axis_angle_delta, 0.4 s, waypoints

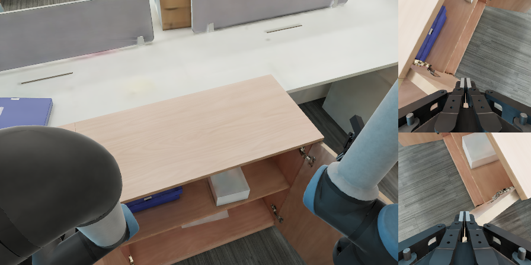R 317 -451 423, 16 35 -92, 91 -41 1, 1. L 322 404 420, 15 -33 -93, -92 -40 -1, 1. Camera -65 233 1263, 61 -22 -76, -35 -94 0

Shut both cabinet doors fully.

right position: -1.3 -5.4 0.1; rotation: -0.94 0.33 -0.01 0.1; gripper: 0.0
left position: -1.4 6.5 1.0; rotation: -0.47 0.07 0.88 1.1; gripper: 0.0
